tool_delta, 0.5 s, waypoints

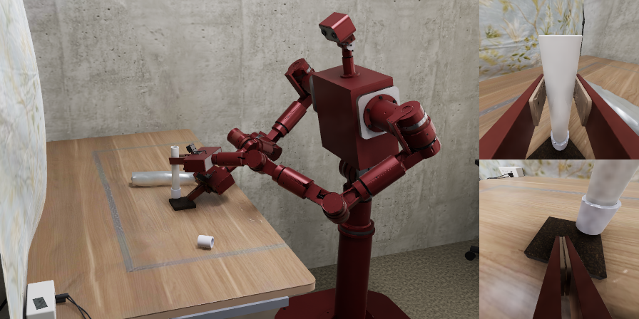R -166 784 1775, -72 45 -53, -60 0 80, 0. L -215 649 1779, -92 13 36, 36 1 93, 27. Base. Camera 809, 0 34 94, 100 0 0

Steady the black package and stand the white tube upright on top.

L493500501500499500473 B500500500
